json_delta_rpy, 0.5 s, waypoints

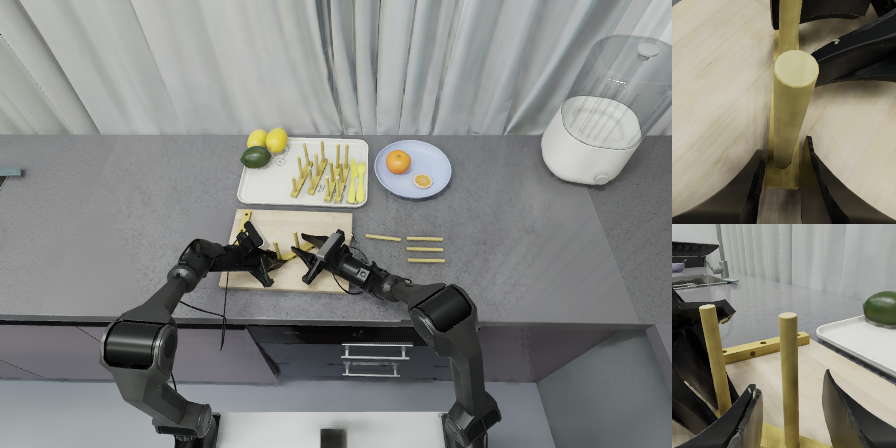R 391 72 68, 53 84 -6, 84 -53 0, 34. L 363 132 34, 37 -60 -71, -85 -52 -1, 18. Camera -137 -38 942, 56 2 -83, 0 -100 -3

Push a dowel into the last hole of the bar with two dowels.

{"right": {"position": {"x": -14.8, "y": -36.4, "z": 22.8}, "rotation": {"roll": -3.6, "pitch": -2.5, "yaw": -2.6}}, "left": {"position": {"x": -1.9, "y": -1.2, "z": -1.9}, "rotation": {"roll": 0.4, "pitch": 0.0, "yaw": -0.8}, "grip": 0.00}}
